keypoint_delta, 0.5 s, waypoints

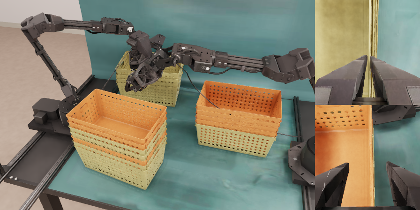R -105 510 789, -71 66 26, 43 10 90, 41. L -71 618 1066, 24 96 11, -21 16 -96, 2. Camera 807, -2 60 80, 100 4 0

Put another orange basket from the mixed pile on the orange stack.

R502487494492492497494492506 L499506500499500503496502494
